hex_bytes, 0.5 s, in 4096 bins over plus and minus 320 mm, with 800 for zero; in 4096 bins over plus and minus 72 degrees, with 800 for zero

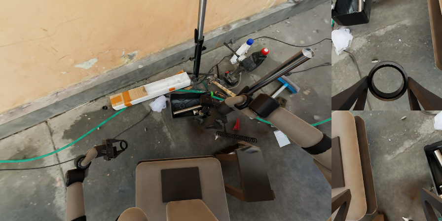R 204 590 137, -52 81 -26, 10 36 93, 89. L -205 745 23, 75 62 25, 13 23 -96, 50. Camera 946, 4 96 29, 100 -4 0

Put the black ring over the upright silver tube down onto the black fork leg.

89D8238098AC90D87201A91278182487E92F82EE9A
